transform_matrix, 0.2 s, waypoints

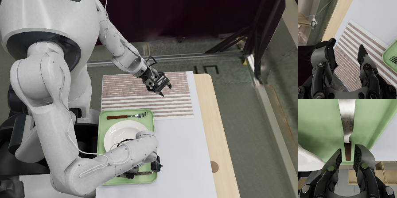R 186 -276 26, -35 -1 -94, 1 -100 0, 22. L 377 33 190, 70 -21 -69, -68 -50 -54, 39. Camera 244 -753 1202, 5 59 -81, 100 -6 1
right matrix: 0.938 0.007 -0.347 0.186 0.006 -1.000 -0.005 -0.276 -0.347 0.003 -0.938 0.026; gripper: 0.022
left matrix: 0.231 -0.679 0.696 0.377 -0.843 -0.498 -0.206 0.033 0.486 -0.539 -0.688 0.190; gripper: 0.039

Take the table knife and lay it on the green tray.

right matrix: 0.941 0.008 -0.338 0.192 0.008 -1.000 0.001 -0.276 -0.338 -0.003 -0.941 0.063; gripper: 0.050
left matrix: 0.231 -0.680 0.696 0.377 -0.843 -0.498 -0.206 0.033 0.486 -0.539 -0.688 0.190; gripper: 0.040
